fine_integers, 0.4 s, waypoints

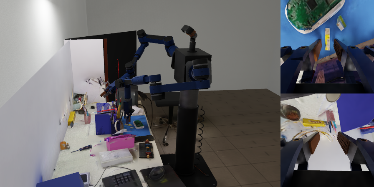R 613 -198 188, 74 50 -44, -49 86 15, 44. L 421 -7 34, 0 0 -100, 41 91 0, 30. Camera 508 1776 918, -10 -93 -34, -99 10 0
61304,-19834,18776,-4394,20141,4757,4366,42070,-707,3427,-6584,-30680,-67,3001

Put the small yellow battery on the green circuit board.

61299,-19823,18774,-4381,20133,4749,4484,41997,-692,2007,-6603,-30671,-70,0
